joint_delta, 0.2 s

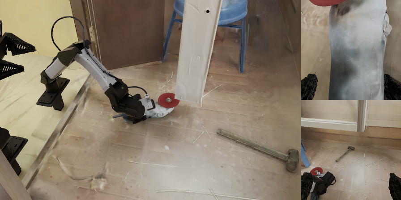R joints 2 51 90 -46 -10 0, 245 -166 529, 97 22 -12, 22 -98 -2, 94. L joints -20 136 98 -40 -47 -35, 493 167 45, 38 64 -67, 45 -76 -47, 79. Camera 726 -698 956, -16 71 -69, 97 22 0

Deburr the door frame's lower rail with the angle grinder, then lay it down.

L441439549311472396499
